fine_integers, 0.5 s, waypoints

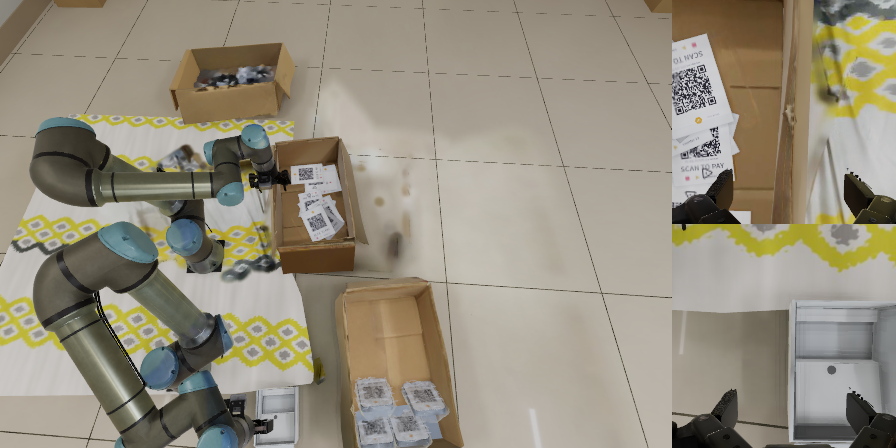R 255 -372 129, 0 0 -100, 100 2 0, 88. L 298 408 182, 0 0 -100, -100 -8 0, 88. Camera 513 -247 1218, 2 43 -90, 100 -5 0
25513,-37162,12916,-21925,-22456,-42,8760,29827,40750,18190,-23067,21310,-35,8760

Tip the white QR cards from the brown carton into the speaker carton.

25513,-37164,12921,-21913,-22464,-50,8760,30108,40745,12484,-23107,21307,1,8760
